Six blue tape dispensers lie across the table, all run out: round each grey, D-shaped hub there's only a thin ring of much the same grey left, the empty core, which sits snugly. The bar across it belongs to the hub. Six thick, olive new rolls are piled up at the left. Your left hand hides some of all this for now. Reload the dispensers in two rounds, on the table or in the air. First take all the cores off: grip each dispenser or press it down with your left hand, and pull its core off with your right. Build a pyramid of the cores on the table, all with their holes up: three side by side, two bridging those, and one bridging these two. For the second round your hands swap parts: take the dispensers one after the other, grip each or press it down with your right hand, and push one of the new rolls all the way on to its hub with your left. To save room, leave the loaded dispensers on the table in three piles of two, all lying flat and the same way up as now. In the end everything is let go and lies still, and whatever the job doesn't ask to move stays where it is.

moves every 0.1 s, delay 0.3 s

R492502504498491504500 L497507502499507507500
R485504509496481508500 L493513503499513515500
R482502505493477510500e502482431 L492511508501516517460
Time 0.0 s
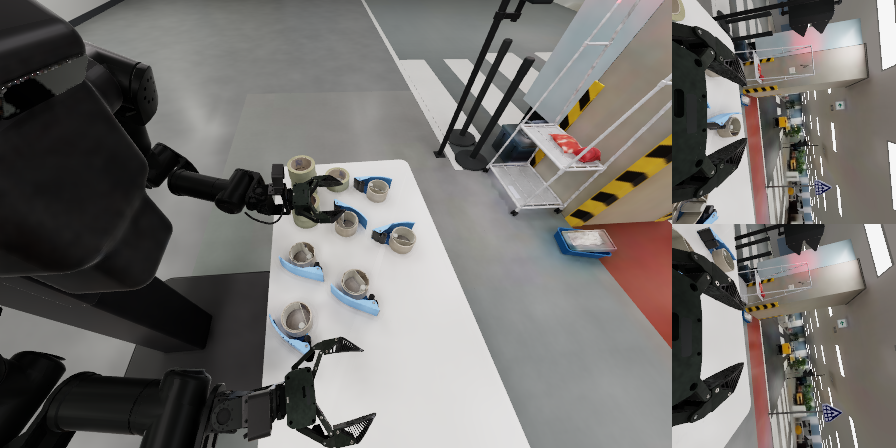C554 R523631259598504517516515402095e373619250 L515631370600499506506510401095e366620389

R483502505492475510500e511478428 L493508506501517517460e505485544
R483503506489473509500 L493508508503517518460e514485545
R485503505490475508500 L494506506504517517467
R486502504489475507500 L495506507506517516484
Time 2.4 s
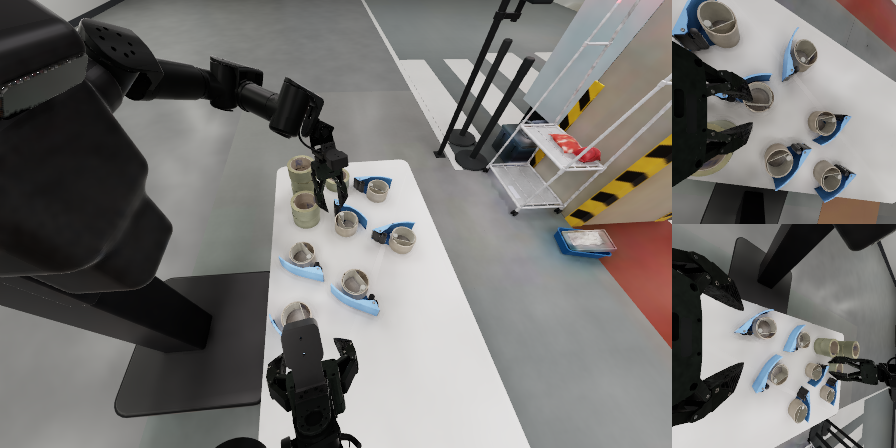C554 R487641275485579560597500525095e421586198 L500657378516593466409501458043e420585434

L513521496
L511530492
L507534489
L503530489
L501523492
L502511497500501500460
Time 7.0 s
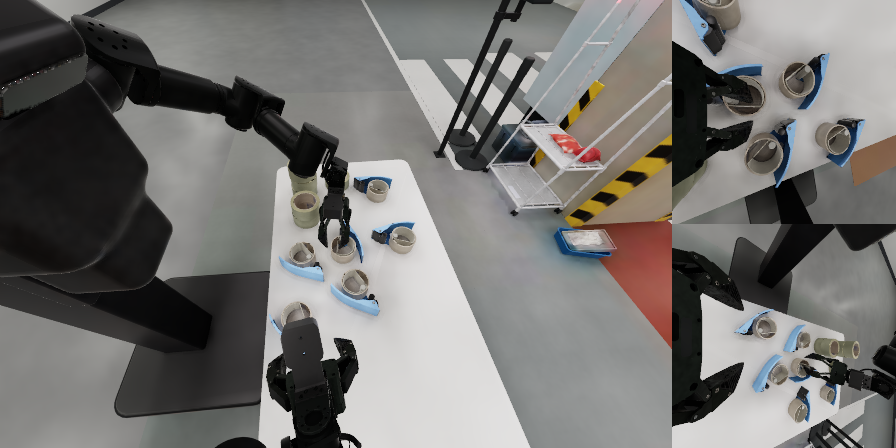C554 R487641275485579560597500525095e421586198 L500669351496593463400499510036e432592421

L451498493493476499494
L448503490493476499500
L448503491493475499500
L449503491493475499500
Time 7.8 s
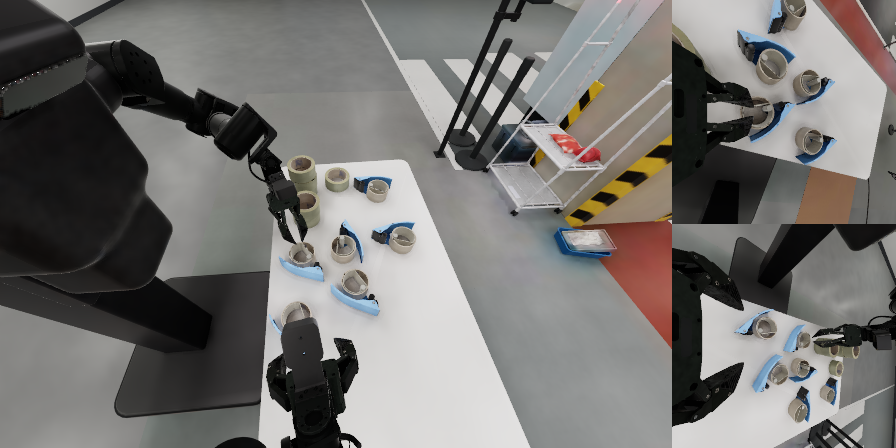C554 R487641275485579560597500525095e421586198 L470662350529585456415502447019e395603426

L472502495498494500500
L486501498
L494501499
hold
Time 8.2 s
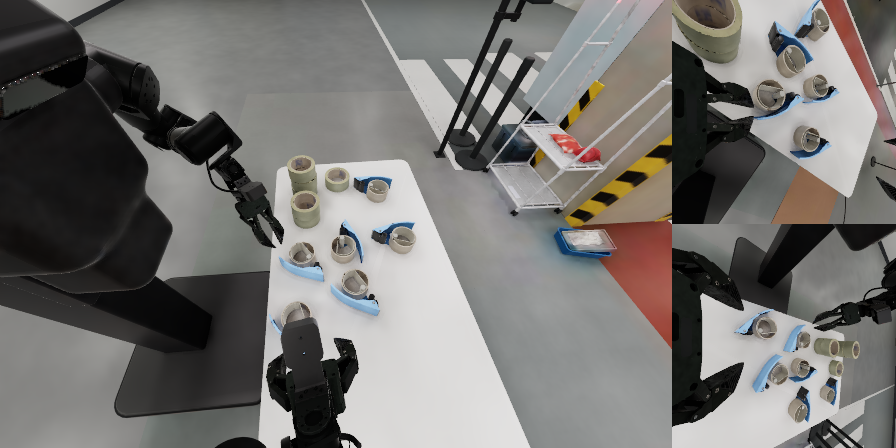C554 R487641275485579560597500525095e421586198 L455663347541582460430500429019e369608417

hold
hold
L501506495500498500500
L502511489500497500500
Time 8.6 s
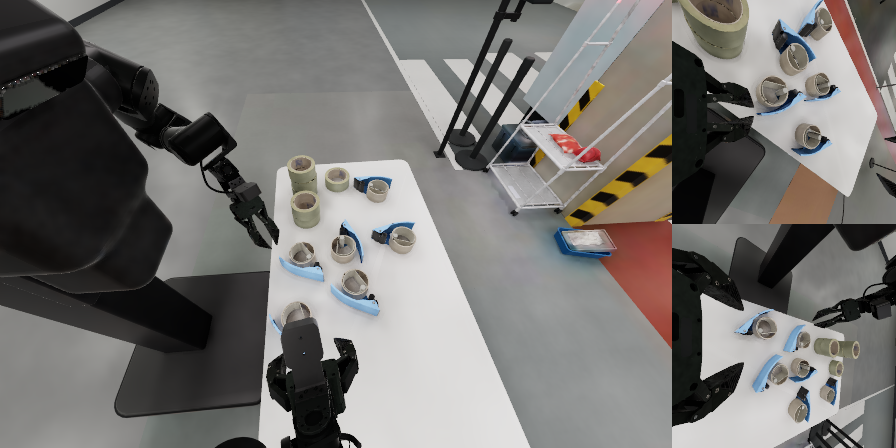C554 R487641275485579560597500525095e421586198 L453663347541582460430500428019e365607416

L507522484
L514529483
L513527488
L509521490
L505511495501500500482
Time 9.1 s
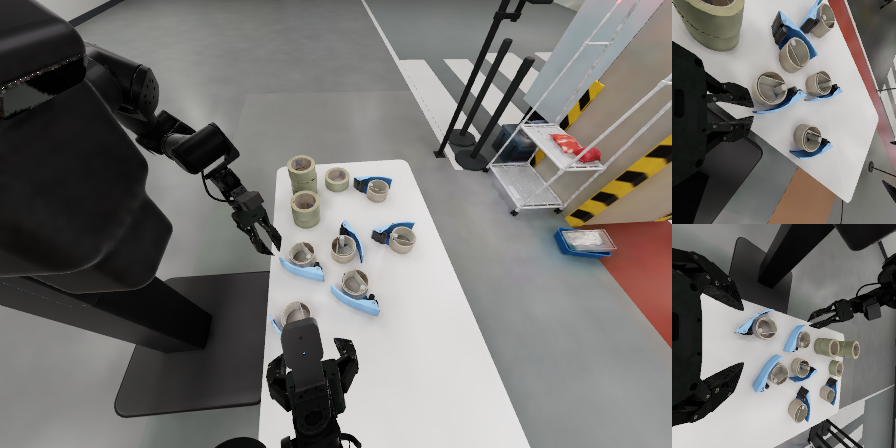C554 R487641275485579560597500525095e421586198 L455669343543582461432500426019e366610413

L501504498500500500482
L500501500500500500488
hold
hold
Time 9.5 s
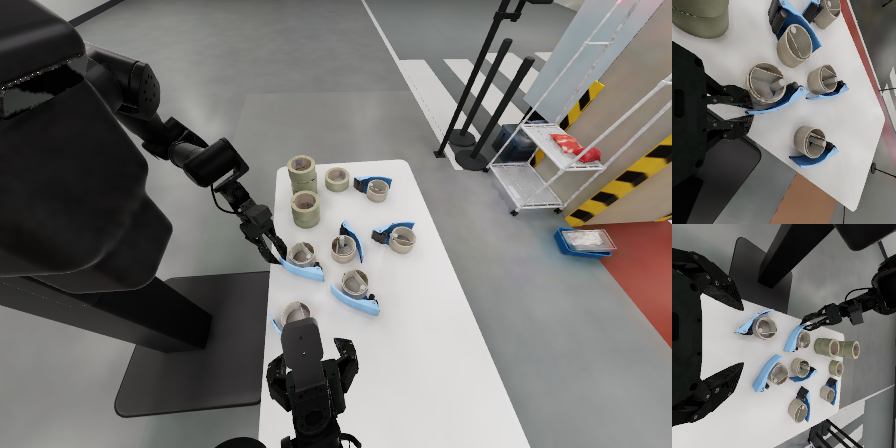C554 R487641275485579560597500525095e421586198 L459676339542582461432500426009e370613410

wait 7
L500497500
L500492500
L501482499500510500496
L504472497499521499496
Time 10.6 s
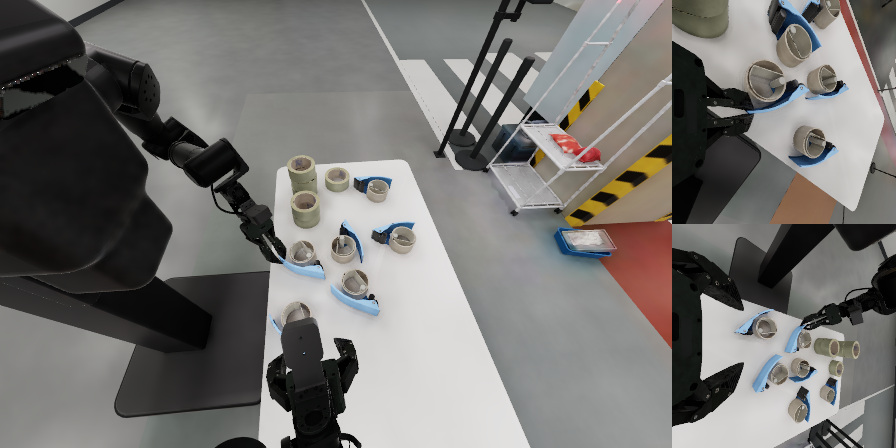C554 R487641275485579560597500525095e421586198 L459676340542582461432500426005e371613411

L510469500500526497496
L510470498499527497496
L510472498499527498496
L509475499500527499496
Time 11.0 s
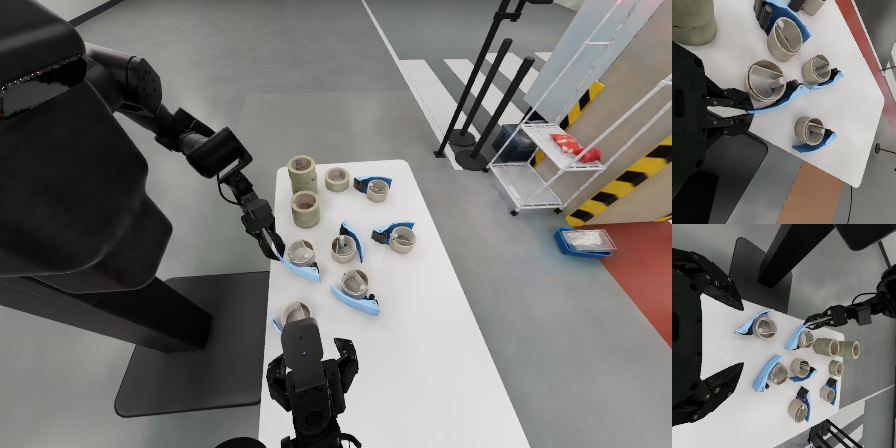C554 R487641275485579560597500525095e421586198 L458670340533583454420499441005e380609419

R497502515501492500500 L510475499500527498496
R494504529501485500500 L510475499500527498497
R492506543502477501500 L510476500501527499497
R492506547502472501500 L510476499500527499497
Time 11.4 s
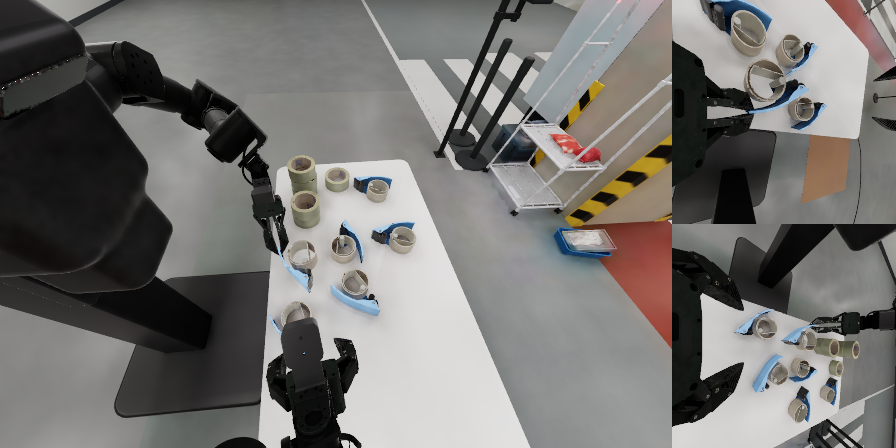C554 R487641276484579559596500527095e422587199 L460659339513582444403499476004e398597432

R493506550502471501500 L513480499500527498500
R493505550502471501500e547504544 L515485498500527498500
R492505550502471501500e547496546 L511501498500527499500
R493506546500471500500 L507516499499527499499
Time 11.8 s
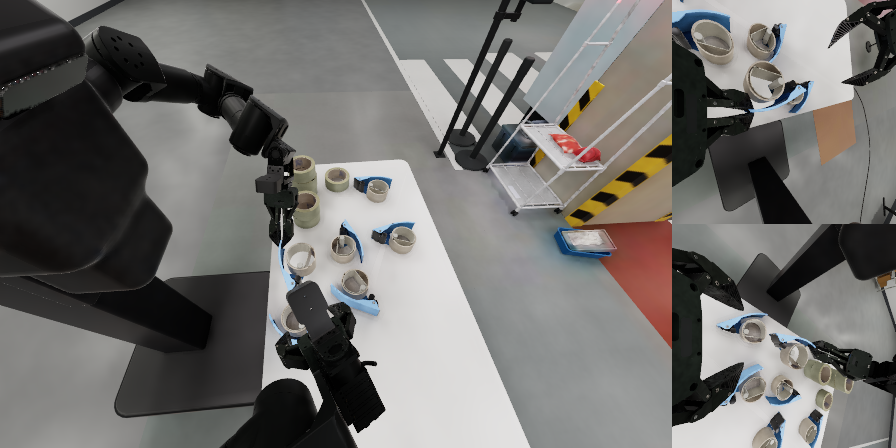C554 R484644290464578551582501557095e435594211 L463650338490582443401499515002e411590434

R492506545500473501500 L502522500500520501499
R492505545501474501500 L502520500500513500499
R494504536501482501500e527485543 L501510498500506500499
R496503527499490500500 L500503498
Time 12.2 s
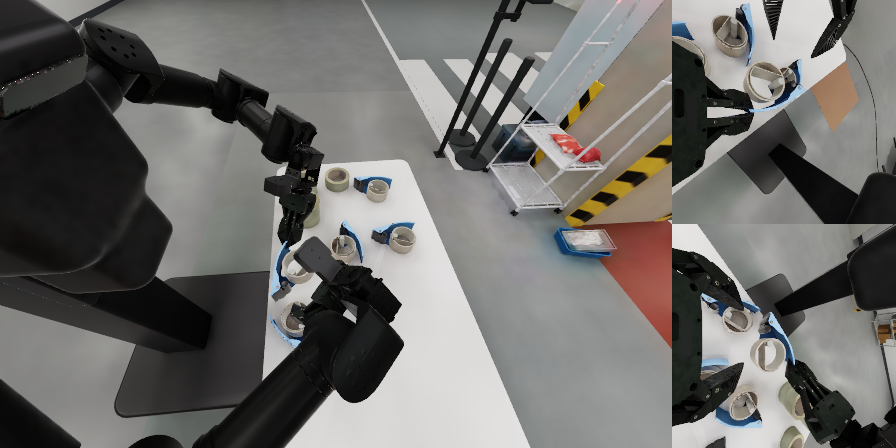C554 R480646308446577533553500585095e451594230 L466652338471582451414500551002e422591429

R499503512499496500500 L500498498
R498501506 L500498498
L499498498
L499498498
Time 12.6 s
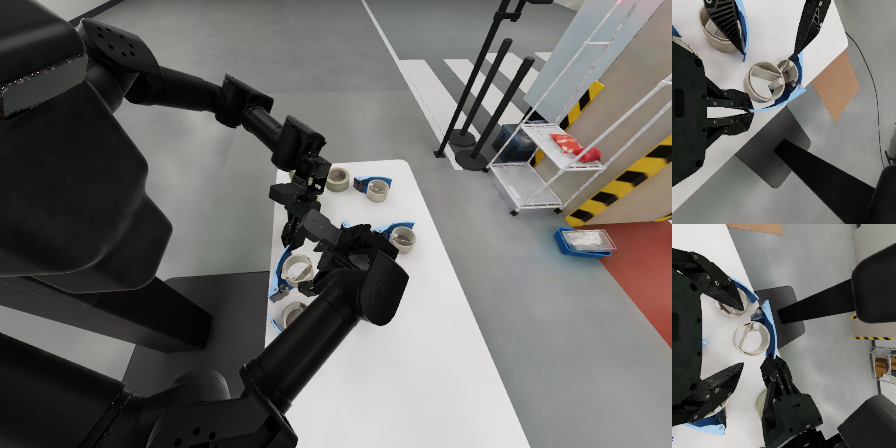C554 R479648320439576521533500594095e460591246 L467656338467582453418500557002e424593426

L499498499
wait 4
R498508501500499500500
R495516503500498500500
R486524505
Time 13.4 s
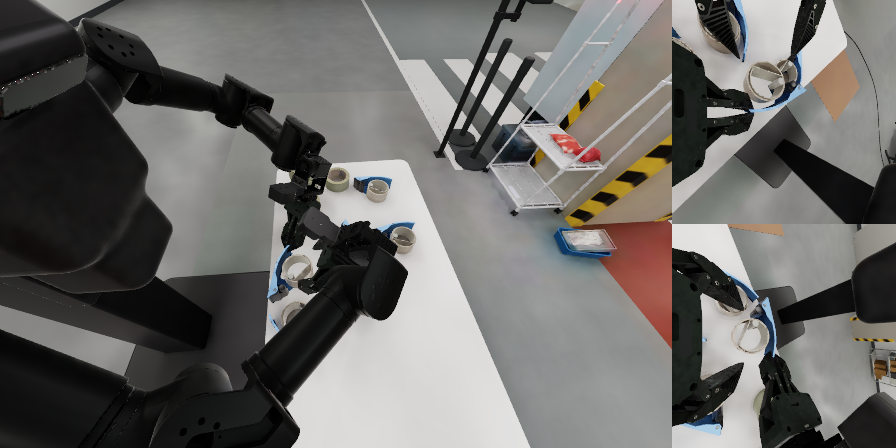C554 R478648321439576521532500595095e460591248 L467656338467582453418500558002e424593426

R480527507e499500496
R481523505e502495494
R487518499
R494509499499499499460
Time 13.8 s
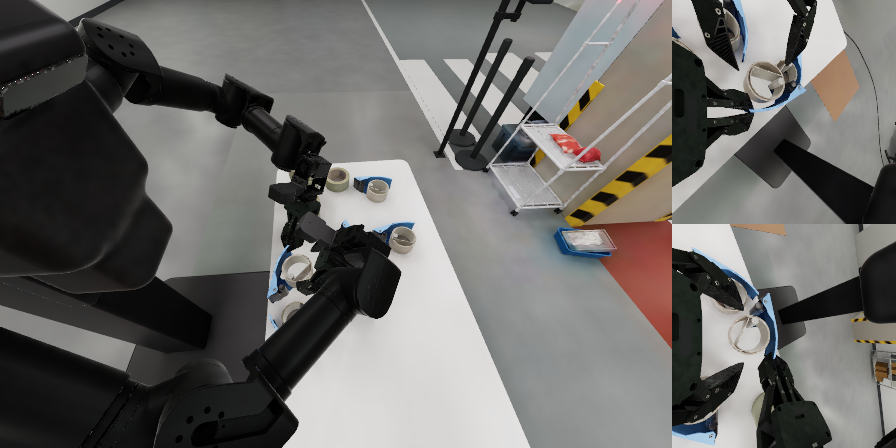C554 R475654323438576521531499595095e460593249 L467656338467582453418500558002e424593426

R497504499499500499460
R500501500500500500460e507489497
R500500501501500500460e508487498
R501500499500500499460 L501499498
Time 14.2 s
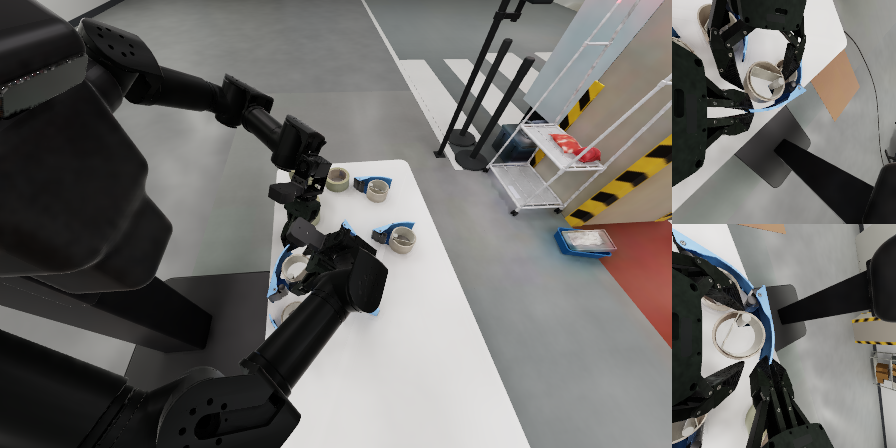C554 R470660324438576519530500595087e460592248 L467656338467582454418500558002e424593426

R500500500500500499460 L501500498
hold
hold
hold
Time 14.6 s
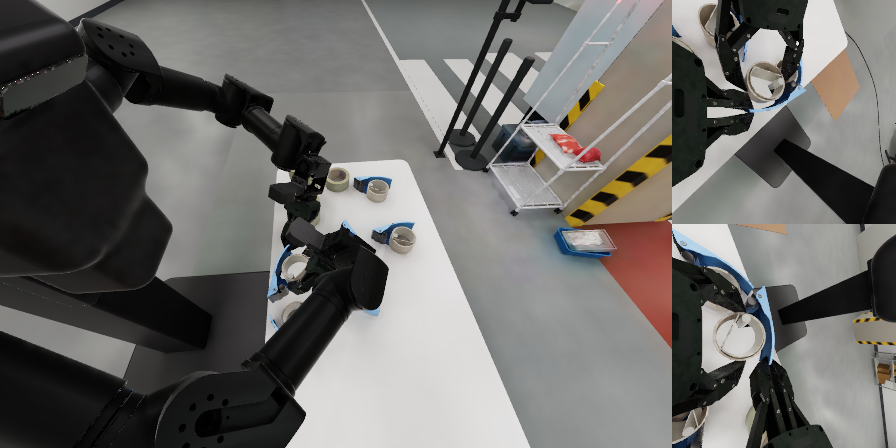C554 R470660324439577519530500595083e462589247 L467656338467582454418500558002e424593426

hold
hold
hold
hold
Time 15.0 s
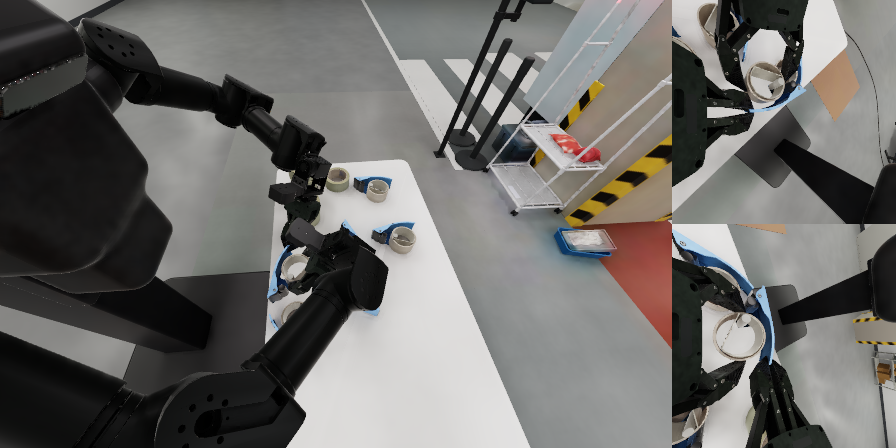C554 R470660324439577519530500595083e462589247 L467656338467582454418500558002e424593426

R500488501
R500476501
R500457502
R501446502
R517458492502510499490e506471471
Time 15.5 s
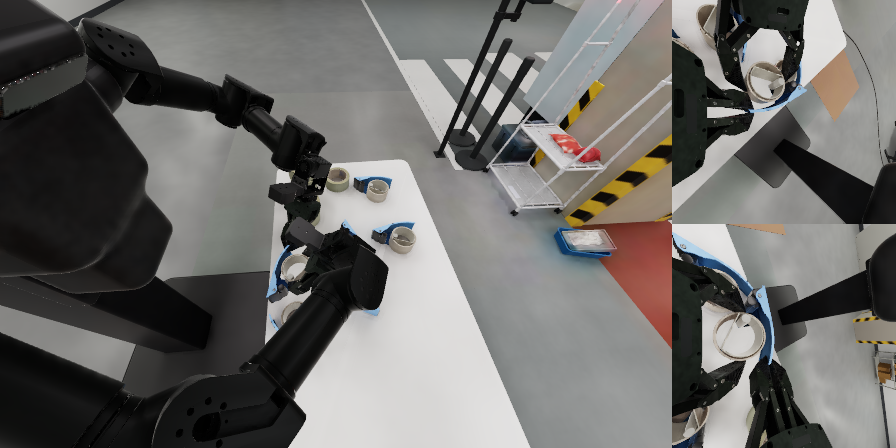C554 R470658323439577519531501595083e462588246 L467656338467582453419500558002e425593426

R532475481502521499490e499474461 L499501501
R540497467498528499490 L494506509500490501499
R535507469499530500490 L491510516500479500499
R533511471499530501490 L488512521500474501499
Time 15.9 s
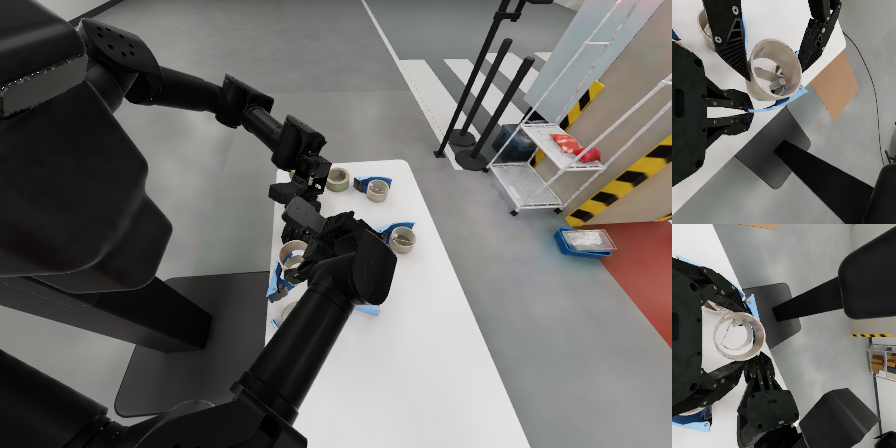C554 R474642323440576527540499592083e463581237 L467656337467582453418501558002e423593426

R532512470499530501490 L487510519500473501499
R532511471500530500490 L488513518500472501499
R532511470500530500490 L488515515500473500499
R532511471499530500490 L490519512500473501499
